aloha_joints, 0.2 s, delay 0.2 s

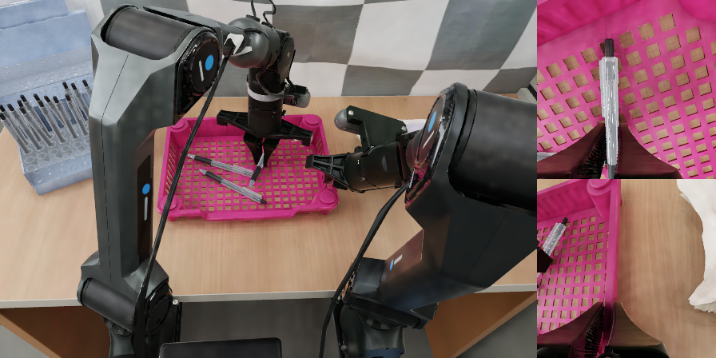R joints -21 78 -18 66 31 -73, 239 -132 43, 50 34 -80, 4 -93 -37, 7. L joints -31 114 -74 0 61 -9, 303 -12 23, -9 3 -100, -33 -94 0, 9. Camera -192 1 581, 62 -3 -78, -2 -100 2
[-0.534, 1.991, -1.288, -0.008, 1.065, -0.155, 0.09, -0.360, 1.364, -0.318, 1.154, 0.535, -1.279, 0.07]

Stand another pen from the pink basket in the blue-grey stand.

[-0.426, 1.776, -1.226, -0.005, 1.135, -0.112, 0.03, -0.367, 1.373, -0.318, 1.136, 0.542, -1.268, 0.01]
